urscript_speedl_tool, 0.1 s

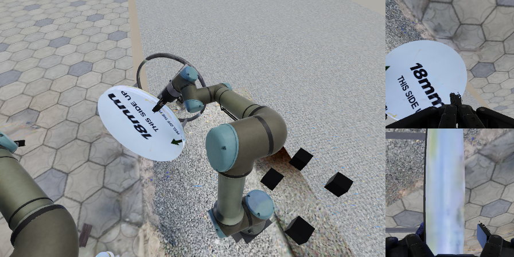R -196 746 764, -60 79 14, -35 -10 -93, 71. L -658 605 423, 21 70 68, -96 0 29, 1. Camera 1321, 0 77 63, 100 0 0

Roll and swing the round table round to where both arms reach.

speedl(in_tool([-0.027, 0.001, 0.007, 0.00, 0.00, 0.00]), a=5) # right
rq_move(49) # right
speedl(in_tool([0.000, 0.000, 0.000, 0.00, 0.00, 0.00]), a=5) # left
rq_move(254) # left
